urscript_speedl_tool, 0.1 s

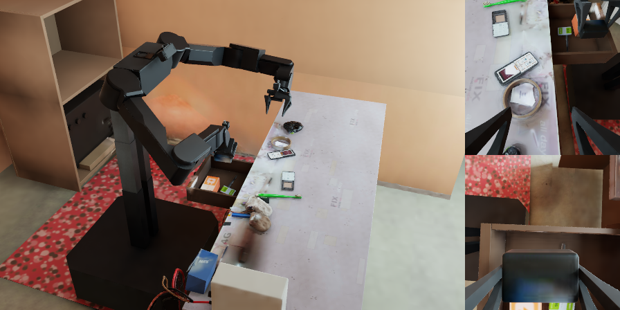R -36 1138 1665, 13 90 41, 96 -2 -27, 73. L 185 1035 1841, -24 70 -67, -94 0 34, 68. Camera 1167, 0 56 83, 100 0 0

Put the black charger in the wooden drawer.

speedl(in_tool([-0.082, 0.004, 0.145, -0.01, -0.06, 0.04]), a=5) # right
rq_move(171) # right
speedl(in_tool([0.000, 0.000, 0.000, 0.00, 0.00, 0.00]), a=5) # left
rq_move(81) # left
